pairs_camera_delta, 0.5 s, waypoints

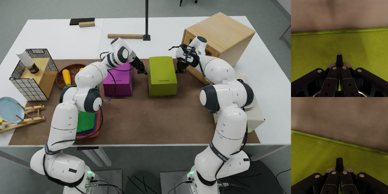R 247 -196 1320, -29 44 85, 21 90 -39, 1. L 3 -184 1311, 59 52 61, 8 -79 60, 0. Camera 1078, 0 -56 -83

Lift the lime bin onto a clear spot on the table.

R: position x=-44 y=+1 z=-5 rotation rx=-0.5 ry=-3.9 rz=+1.1 grip=-1 | L: position x=+42 y=+0 z=-5 rotation rx=+1.9 ry=+4.3 rz=-2.5 grip=+1
